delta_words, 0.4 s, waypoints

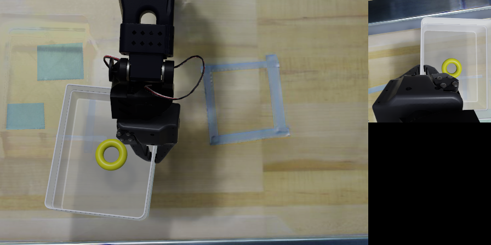R -52 734 100, -3 91 -42, -99 2 12, 3. Camera 810, -1 98 19, 100 1 0

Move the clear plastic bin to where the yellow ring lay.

R left 59 down 6 near 17 cw 10 close 3
